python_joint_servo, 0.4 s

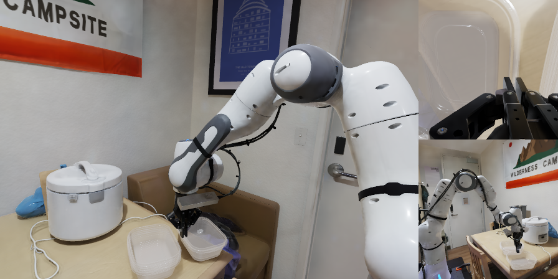R joints -13 24 5 -120 -5 145 17, 577 -81 74, 0 0 -100, 39 92 0, 9. Camera 86 462 548, 59 -79 -17, -79 -60 7
arm.servo_j([-0.226, 0.427, 0.086, -2.103, -0.082, 2.532, 0.303])
arm.gripper.move(0.009)

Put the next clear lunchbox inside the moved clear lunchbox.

arm.servo_j([-0.225, 0.425, 0.086, -2.105, -0.083, 2.534, 0.308])
arm.gripper.move(0.024)
